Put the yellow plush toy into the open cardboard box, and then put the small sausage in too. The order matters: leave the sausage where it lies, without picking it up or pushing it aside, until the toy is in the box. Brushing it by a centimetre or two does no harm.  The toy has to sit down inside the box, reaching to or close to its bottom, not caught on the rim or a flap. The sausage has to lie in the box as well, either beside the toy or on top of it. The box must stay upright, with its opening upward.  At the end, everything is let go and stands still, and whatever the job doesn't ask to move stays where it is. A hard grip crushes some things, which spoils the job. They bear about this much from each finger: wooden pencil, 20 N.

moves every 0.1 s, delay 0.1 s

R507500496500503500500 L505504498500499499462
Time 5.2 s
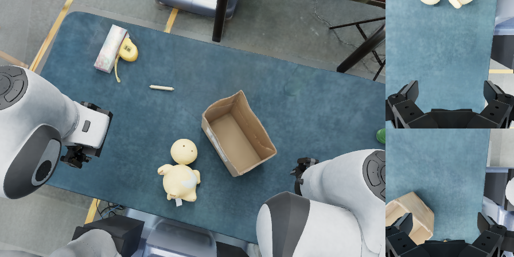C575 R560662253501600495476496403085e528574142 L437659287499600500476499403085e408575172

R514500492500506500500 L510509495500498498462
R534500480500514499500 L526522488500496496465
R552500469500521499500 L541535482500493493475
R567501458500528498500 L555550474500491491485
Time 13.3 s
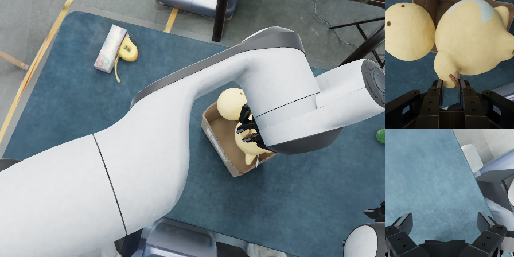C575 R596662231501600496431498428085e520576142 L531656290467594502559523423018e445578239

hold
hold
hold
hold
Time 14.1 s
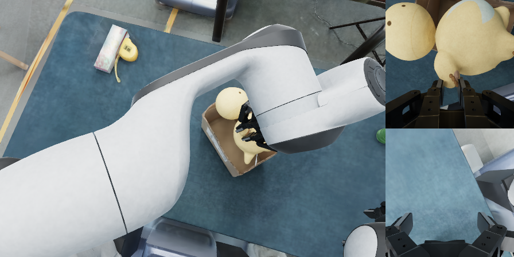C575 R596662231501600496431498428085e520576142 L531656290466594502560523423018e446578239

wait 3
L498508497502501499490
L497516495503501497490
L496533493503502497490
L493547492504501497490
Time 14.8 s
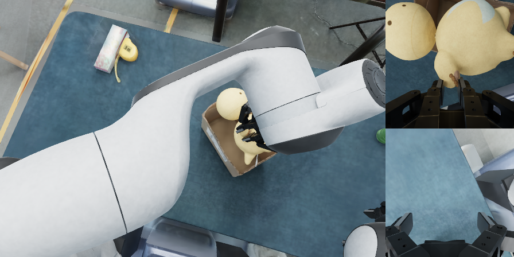C575 R596662231501600496431498428085e520576142 L531658290467594502559523423018e445578239

L491556492504500498490
L491560494504500498490
L491560496504500499490
L493561498503500499490
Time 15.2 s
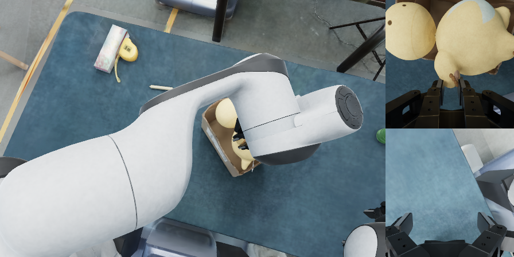C575 R596662231501600496431498428085e520576142 L531670287468595504559523423018e445578239

L495560499
L497560499
L499551499
L500543498
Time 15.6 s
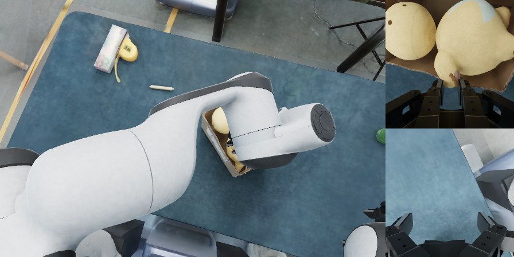C575 R596662231501600496431498428085e520576142 L529689286468595504559523423018e446581243

L500532499
L500525500503499498490
L500516501503499498522
L500510500502500499522
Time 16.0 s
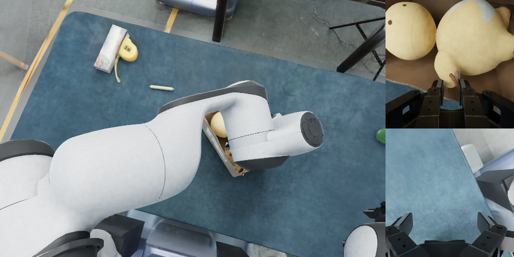C575 R596662231501600496431498428085e520576142 L529698286468595504559523423018e448584246

L499507500502500499522
L499506501502500499513
L499505501
L499505501
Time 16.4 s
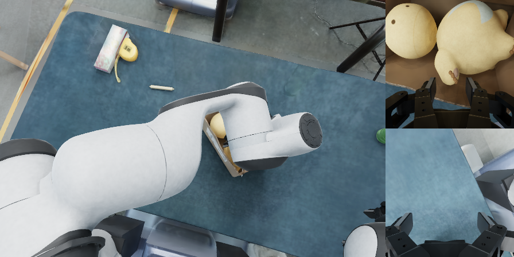C575 R596662231501600496431498428085e520576142 L529699286469595504559523423040e449584247

L498505501
L498503500
L497501500
L498498500
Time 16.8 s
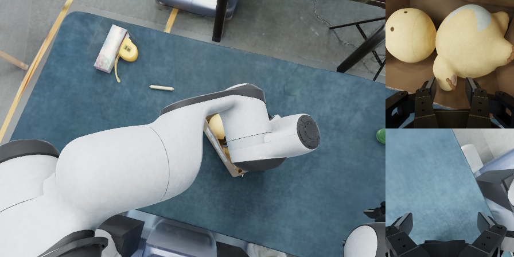C575 R596662231501600496431498428085e520576142 L530701286469595505559523423039e449584246

L498497500
L499497500
L499497500
hold
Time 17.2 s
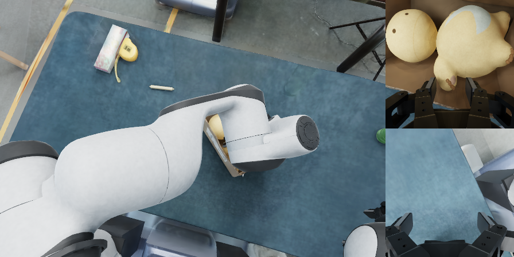C575 R596662231501600496431498428085e520576142 L529700286469595506559524423039e449584246

hold
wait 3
L502494499499501500500
L504488499499502499500
L499471509497508497500
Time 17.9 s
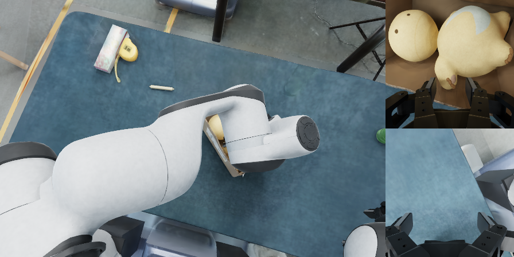C575 R596662231501600496431498428085e520576142 L529700286470595506559524423039e448583245

L494456518495513496500
L477455536493517494492
L461460551491519493492
L447475560491519494495
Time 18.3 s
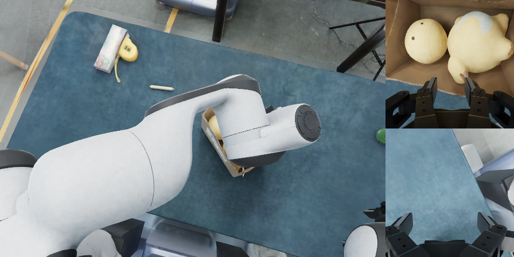C575 R596662231501600496431498428085e520576142 L527690293474596507551521417034e445580242

L440490561491519493500
L439501559492518493500
L440507556493518493500
L442507555494518494500
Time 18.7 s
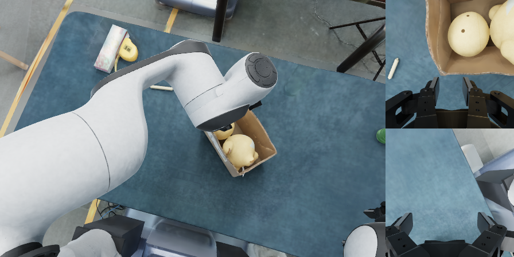C575 R596662231501600496431498428085e520576142 L510686313480598505538513408032e436576241

L444506554494518494500
L446507555494518493500
L447510556494519492500
L450520557494520491500
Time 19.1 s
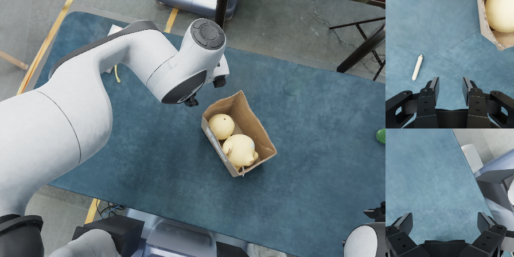C575 R596662232501600496431498428085e520576142 L491687331484599505523508403032e430577244

L453529558494521491500
L462546554494521490500
L470559550494522490500
L484565537494519490500
